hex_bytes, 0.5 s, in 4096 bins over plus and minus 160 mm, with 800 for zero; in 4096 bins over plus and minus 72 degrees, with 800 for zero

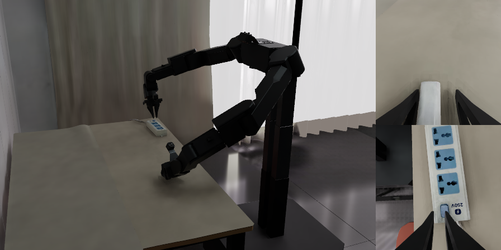R -183 745 2186, 16 88 -46, -95 2 -30, 15. L -83 782 1568, -46 57 69, 83 0 55, 49. Camera 803, 0 34 94, 100 0 0

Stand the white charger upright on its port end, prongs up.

7E27E68238017FC7FBEE97E57F97E080095B8037FC
